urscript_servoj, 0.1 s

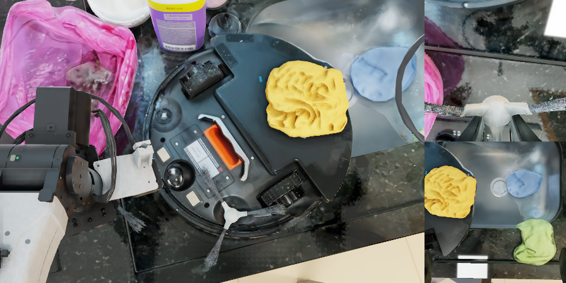R joints -12 78 97 -83 -7 -12, 279 -288 303, 45 3 -89, 3 -100 -1, 98. L joints -13 93 71 -65 0 70, 289 181 107, 5 -1 -100, -99 -12 -5, 22. Camera 163 40 790, 23 -6 -97, -23 -97 0
servoj([-0.2059, 1.3531, 1.6969, -1.4540, -0.1135, -0.2022]) # right
rq_move(0) # right
servoj([-0.2354, 1.6276, 1.2374, -1.1283, -0.0022, 1.2194]) # left
rq_move(198) # left

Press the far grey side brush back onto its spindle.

servoj([-0.2834, 1.7273, 1.3692, -1.1620, 0.0070, 1.1330]) # left
rq_move(255) # left
